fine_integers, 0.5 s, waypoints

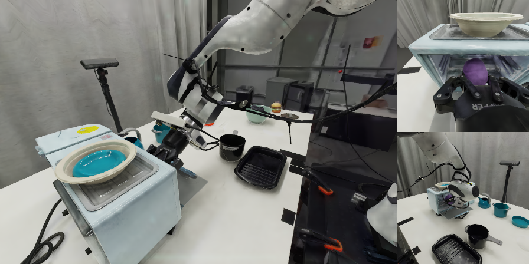R 616 275 113, 9 89 -46, 99 -10 0, 54. Camera 287 492 443, 49 -74 -45, -84 -54 -3
61596,27536,11291,-16416,-14812,-10039,5397

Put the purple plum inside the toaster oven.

63393,32178,8921,-16546,-14703,-10064,1361
